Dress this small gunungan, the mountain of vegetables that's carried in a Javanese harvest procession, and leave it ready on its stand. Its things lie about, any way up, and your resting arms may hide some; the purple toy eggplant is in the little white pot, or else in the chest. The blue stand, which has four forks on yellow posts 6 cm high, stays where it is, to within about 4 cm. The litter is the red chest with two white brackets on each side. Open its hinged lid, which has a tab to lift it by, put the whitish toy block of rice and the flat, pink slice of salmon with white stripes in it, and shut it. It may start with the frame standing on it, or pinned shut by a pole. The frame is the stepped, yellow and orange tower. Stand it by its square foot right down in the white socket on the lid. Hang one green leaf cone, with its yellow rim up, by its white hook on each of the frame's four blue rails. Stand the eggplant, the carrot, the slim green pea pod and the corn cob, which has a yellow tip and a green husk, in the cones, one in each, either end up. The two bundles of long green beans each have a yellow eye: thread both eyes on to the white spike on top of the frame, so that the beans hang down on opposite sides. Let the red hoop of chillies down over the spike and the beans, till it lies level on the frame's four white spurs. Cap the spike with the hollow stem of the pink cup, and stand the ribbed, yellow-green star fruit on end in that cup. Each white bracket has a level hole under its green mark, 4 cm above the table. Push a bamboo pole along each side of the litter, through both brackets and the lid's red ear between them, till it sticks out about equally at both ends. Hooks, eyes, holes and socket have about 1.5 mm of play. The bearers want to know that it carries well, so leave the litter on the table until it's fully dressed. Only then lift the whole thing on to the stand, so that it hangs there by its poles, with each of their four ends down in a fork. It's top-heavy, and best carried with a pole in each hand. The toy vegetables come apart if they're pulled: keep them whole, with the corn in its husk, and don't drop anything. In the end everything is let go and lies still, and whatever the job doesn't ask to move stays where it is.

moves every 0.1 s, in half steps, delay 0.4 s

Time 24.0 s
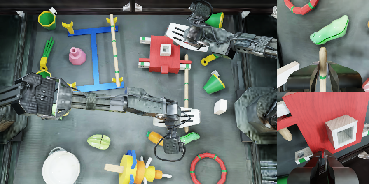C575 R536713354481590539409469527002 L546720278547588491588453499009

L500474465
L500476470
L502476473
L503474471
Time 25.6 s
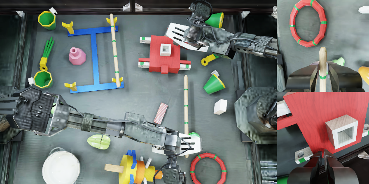C575 R536713354481590539409469527002 L545717259547588490588453500009

L502490499
L501490497
L501492497
L501492497
L501492497
L501492497
L501492497
L501492497
L501492497
L502492499
L502494499
L502494499
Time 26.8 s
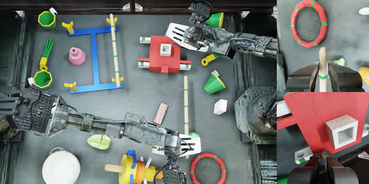C575 R536713354481590539409469527001 L545716258547588490588452500009

L502494499
L481472502507504497491
L459450505513508499491
L443436505517510499491
L458456503513508501491
L450466506511506504491
L436474512509504507491
L425464513509504507491
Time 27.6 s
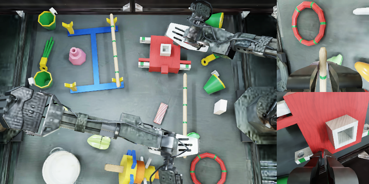C575 R536713354481590539409469527001 L541711259548587493587451496009

L445476508507502506491
R500498500 L441484510503498507491
R500492500 L428490514502496510491
R500490500 L417482514502496510491
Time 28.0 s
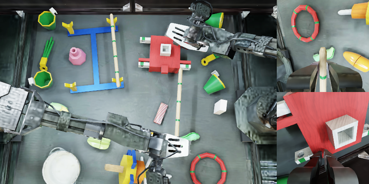C575 R536713354481590539409469527001 L533703259547588497588453490009

R498490501501500502505 L440492508501498508491
R496478502501498502505 L438496507501498508491
R496466502501498502505 L427496512500496511491
R495456504 L414492513500496511491
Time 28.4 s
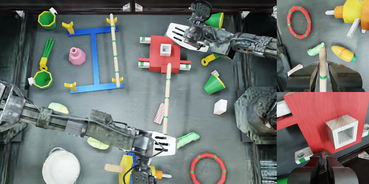C575 R536713353481590539409469528001 L520697261544590499589456490009

R491456508504500505500 L437498510499496509491
R487444510508500503500 L437500510501496506491
R485434506511500500500 L426500510501496508491
R483424505513500499500 L416494512501498508491
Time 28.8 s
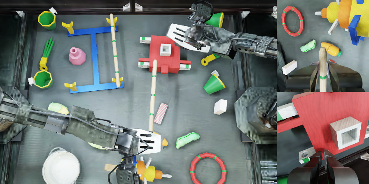C575 R538712352483592537408472528002 L510693262542591500591459492009

R480438504512498502500 L439502509501498506491
R480442498516498497500 L439502509
R476440491521500493500 L429500511502500504491
R474434481524500490500 L418494511
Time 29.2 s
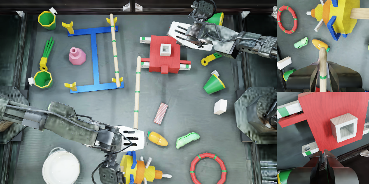C575 R539707351487591539407475528002 L498690264540592500591460494009

R476444491517498495500 L441502510
R472454481519496494500 L439504511503500503491
R468458470523498492500 L429502511503500501491
R458460453526494489500 L420496511502500499491
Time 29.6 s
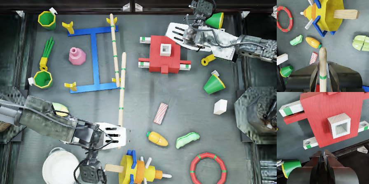C575 R538701348494589546406480527002 L488685265541591500591459495009

R463468466519494494500 L442506507
R466478462521492493500 L442510507500502500491
R466486456523492492500 L431510506497502499491
R458490438526488489500 L420504506497500497491
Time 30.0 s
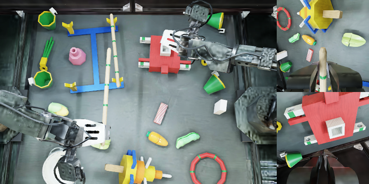C575 R535698342500584555404485524002 L477681266545590500589455495009

R465486454519492494500 L443512505
R470492454522492495500 L470522502
R470498450528492494500 L491530504502500510491
R467498444528490494500 L495528504504500509491
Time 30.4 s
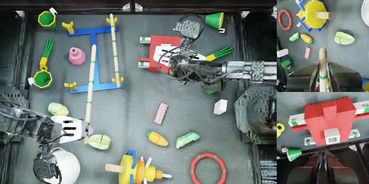C575 R531698333504577564402491518002 L466677267549587497587450496009

R471504443533488495500 L495530504504500509491
R475508452537490495500 L497530503504500509491
R479504466530492498500 L497528503504500509491
R483506475530494498500 L497528503504500509491
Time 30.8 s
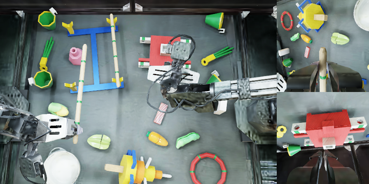C575 R528701324506567574401496512002 L462676267551586496586449497009

R487510484531498502500 L497528503504500509491
R488510488529498503500 L497528503503500507491
R487508490527496502500 L497528503503500507491
R490506498523496503500 L499524503503500507491
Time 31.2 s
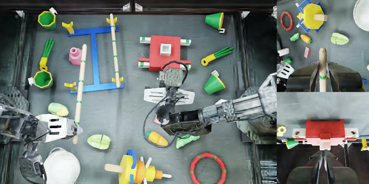C575 R526704317505553585400499507002 L462676267551586496586449497009

R491504499519498503500 L499522503503500507491
R491500499515498504500 L499522503503500507491
R494500501514498503500 L499520503502500506491
R493496499511498504500 L501520502502500506491
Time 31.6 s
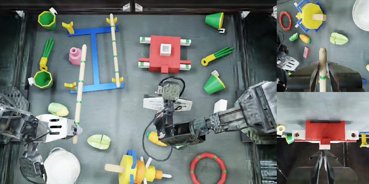C575 R526709316505538592400500506002 L462677267550587496586450497009

R495496498509498505500 L499520503502500506491
R494496501511498504500 L499520503502500506491
R494498501511498504500 L499520503502500506491
R493494499508498503500 L499520503502500506491
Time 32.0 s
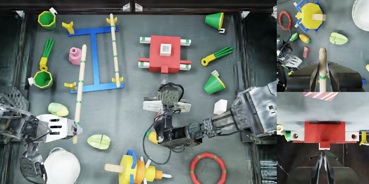C575 R526711316505531595400500505002 L462677267550587496587450497009

R495492498 L499518503502500506491
R493488499 L501516502
R493488499 L500516500
R495490498 L498514501
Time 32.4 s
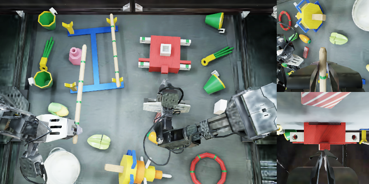C575 R526712317505527596400500505002 L462678267549587496587450496009

R495490498 L499514503
R492488497 L501514502
R492488497 L501514502
R492488497 L499514503
R495490498 L498514501
R495490498 L500514500
R495490498 L499514503
R495492498 L499514503
R495492498 L499514503
R495492498500500504540 L498514501
R495492498500500504540 L498514501
R495492498500500504530 L501510502
R495492498500500504511 L501510502
R495492498 L501510502
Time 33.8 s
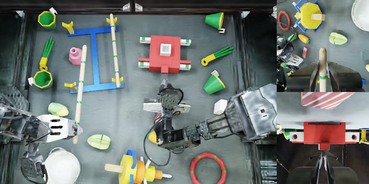C575 R526712316504526596400500505016 L462678267549587497587451496009

R495492498 L501508502
R495492498 L501508502
R495492498 L501508502
R495492498 L501508502
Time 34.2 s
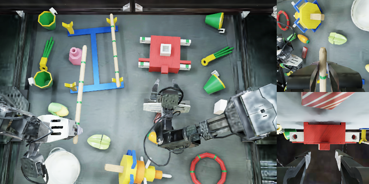C575 R526712316504526596400500505046 L462679267549587497587451496009

R495492498 L501508502
R495492498 L501506502
R497494499 L499504503
R498498505
R497502512
R498506527
R501510537
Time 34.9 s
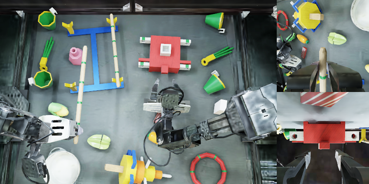C575 R526711316504526596400499505046 L462679267548588497588452496009

R503510538
R506510534
R508512529
R508512525
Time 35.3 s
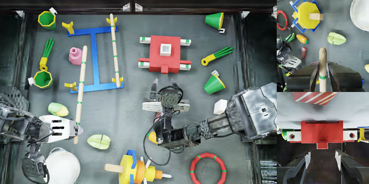C575 R524711318503527596400497504046 L462680267548588497588452496009

R508512523
R509512522
R511512519
R511512519
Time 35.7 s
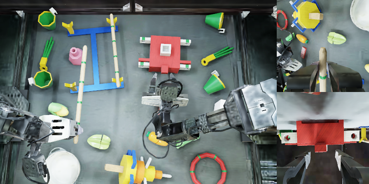C575 R524712323503527596400496504046 L462680267548588497588452496009

R510512518
R509512516
R510512513
R510512509
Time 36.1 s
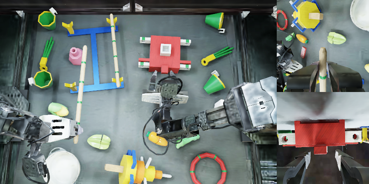C575 R524712325502527596400496504046 L462680267548588497588452496009

R510512509
R510512509
R510512509
R510512509
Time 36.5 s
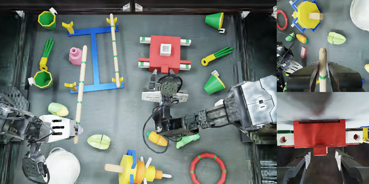C575 R524712326502527596400495504046 L462680267548588497588452496009

R510512509
R508508508
R504504505
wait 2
R502502499501500497495
R502502499502500499495
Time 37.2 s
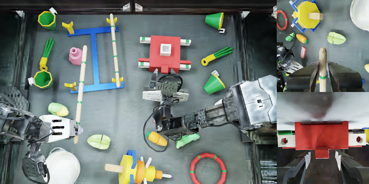C575 R525713327503527596400497504046 L462680267548588497588452496009

R502500499502500499495
R500498500500500500495
R500498500500500500495
R502500499500500500495
R502500499500500500495
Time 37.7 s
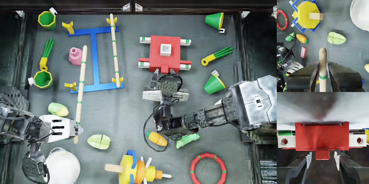C575 R525714327503526596400497504041 L462680267548588497588452496009

R499498498500500500495
R499498498500500500495
R499498498500500500495
R499498498500500500495
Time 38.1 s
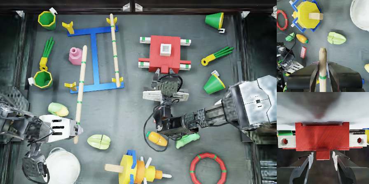C575 R526714327504526596400498504033 L462680267548588497588452496009

R500498500500500500495
R500498500500500500495
R499498498500500500495
R499498498500500500495
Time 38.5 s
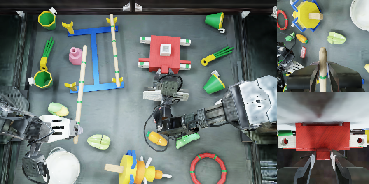C575 R526714327504526596400498504026 L462680267548588497588452496009

R499498498500500500495
R502500499500500500508
R502500499
R499498498
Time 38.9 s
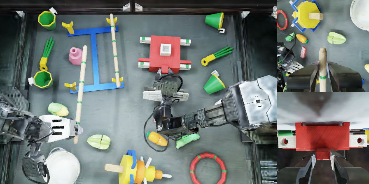C575 R526714327503526596400498504024 L462680267548588497588452496009

hold
hold
R500492500496500500500
R500484500489500500500
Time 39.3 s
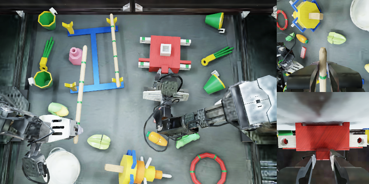C575 R526714327503526596400498504024 L462680267548588497588452496009

R502466504477502501500
R501450506468502503500
R501436513461502506500
R499428518457500506500
R500426526455502506500
R498424531453502507500
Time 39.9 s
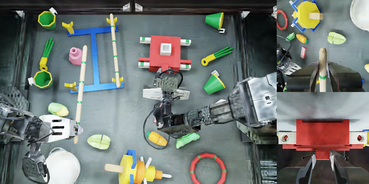C575 R526711327504535594400499505024 L462680267548588497588452496009

R495426539454502509500
R494426546455502511500
R492430553455502511500
R490432559455502511500
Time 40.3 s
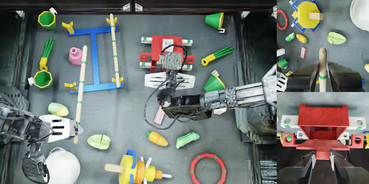C575 R527699331505561579400502505025 L462680267548588497588452496009

R491436565455504513500
R491440569457504512500
R491450569460504513500
R490464563465502511500
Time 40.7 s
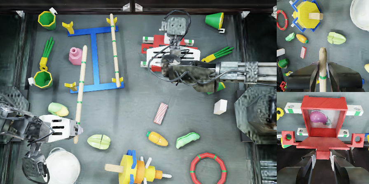C575 R528689339506581558400503505025 L462680267548588497588452496009

R487472551472500510500
R486478543477500508500
R488482538482500508500
R488484533486500508500
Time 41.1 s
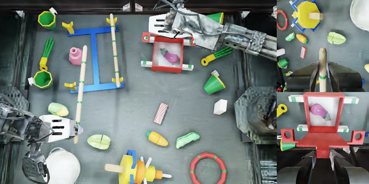C575 R529682350504594535400502507024 L462680267548588497588452496009

R488486529491500508500
R489486524492498508500
R488488523494498507500
R487490521496498506500
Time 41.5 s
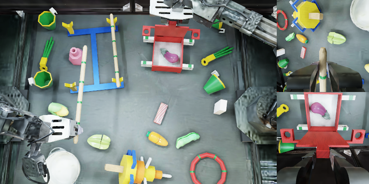C575 R529681355503598522400502507024 L462680267548588497588452496009

R488494518496498506500
R487494516496498506500
R487496514496500506500
R488498512498500505500
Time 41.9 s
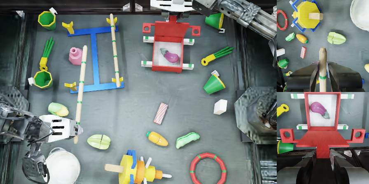C575 R529681358503599516400502507024 L462680267548588497588452496009

R487498510
R486496508502498506500
R485496506502498506500
R485496504
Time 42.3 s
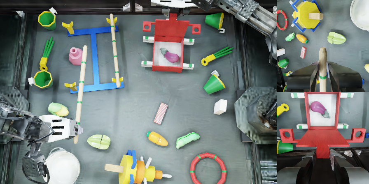C575 R529681360502599513400501507024 L462680267548588497588452496009

R485496504502498506500
R485496504502498506500
R485496504502498506500
R485496504502498506500
R485496504502498506500
R489496505
R492498501
R494498501
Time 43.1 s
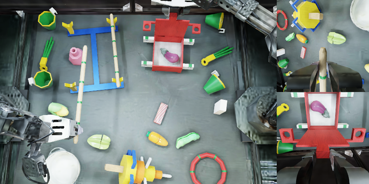C575 R529681360502599513400501508024 L462680267548588497588452496009

R496498500
R496498500
R496498500
R496498500
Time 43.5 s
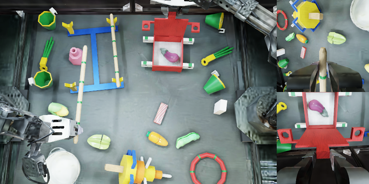C575 R528681361501599514400500507024 L462680267548588497588452496009

R496498500
R496498500
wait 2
R498498501500500500518
R500498500500500500518
R502498499500500500511
hold
R503496501
R504496500
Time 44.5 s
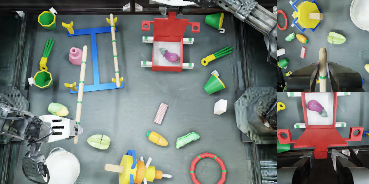C575 R527681361500599513400499507041 L462680267548588497588452496009

R504496500
R504496500
R504496500
R504492500
R504488500
R504476498
R503464497
R504454494
R505450491
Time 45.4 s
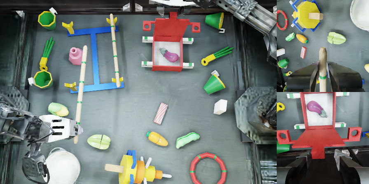C575 R527681361499599513400499507042 L462680267548588497588452496009

R504456494
R505464496
R505478496
R505488496
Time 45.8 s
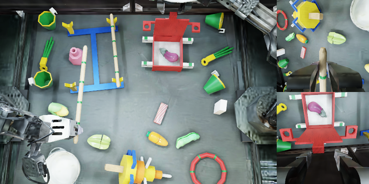C575 R527675360500599513400499507042 L462680267548588497588452496009

R506490498
R506492498
R506492499
R506492499
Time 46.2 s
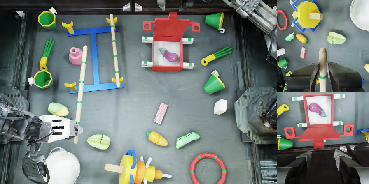C575 R527671360499599513400499507042 L462680267548588497588452496009

R506492499
R506492499
R504492500
R504492500
R503492501
R502492499
R502494499
R502494499
R502494499
R502494499
R502494499
R502494499
R502494499
R502494499
R503496501
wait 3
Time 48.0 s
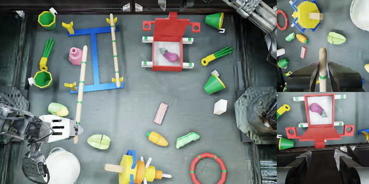C575 R528670360500599513400499507042 L462680267548588497588452496009

R502504473512500497512
R502510443522500495512
R499514431524498494507
R498530429522494495500
R501544436524492494500
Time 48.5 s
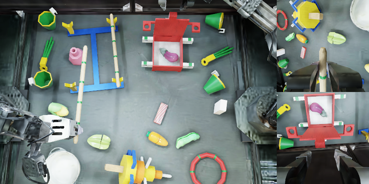C575 R528670359500599516400499508047 L462680267548588497588452496009

R501548441523492492500
R499554437522488495500
R501558436522484495500
R503558440521484498500
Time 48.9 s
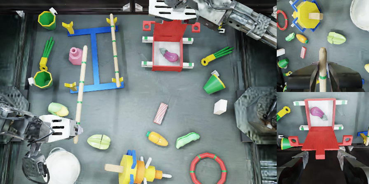C575 R527673347501595530400500504054 L462680267548588497588452496009

R509560440519482498500
R513560444518482501500
R515554448518482501500
R514542466513488499500
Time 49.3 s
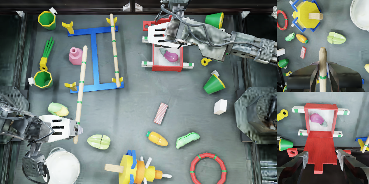C575 R527681335498590543400500496054 L462680267548588497588452496009

R514538472508488499500
R517538478507490497500
R515536478506490498500
R513532479506490498500
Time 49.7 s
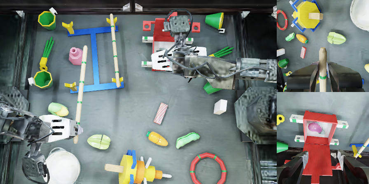C575 R528688326491585551401498485054 L462680267548588497588452496009

R513530486506494498500
R512528488503496497500
R511524489502496495500
R511524491
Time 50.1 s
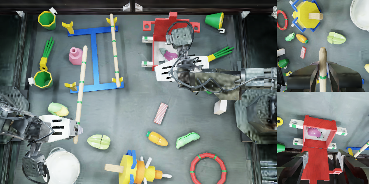C575 R529691322486583554402498478054 L462680267548588497588452496009

R511524491503498497500
R509522492503496497500
R509522492503496497500
R511520495
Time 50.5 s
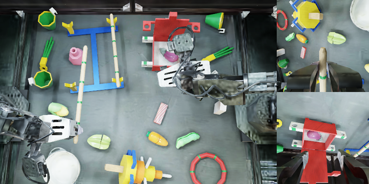C575 R530693320484582554403498475054 L462680267548588497588452496009

R510518498
R509518501
R507516501
R509516501
